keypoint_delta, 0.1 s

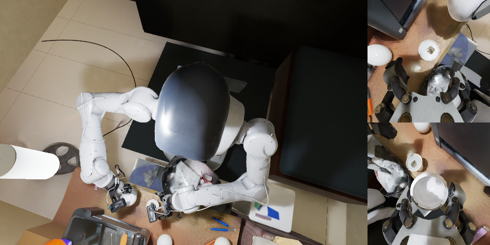R -283 994 -79, 47 72 -51, -85 22 -47, 89. L -129 1008 -112, -62 76 -19, -30 0 95, 106. Camera 1123, 0 95 32, 100 0 0

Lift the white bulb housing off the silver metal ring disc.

R495502500468516487517492509 L500500500501500495499500504
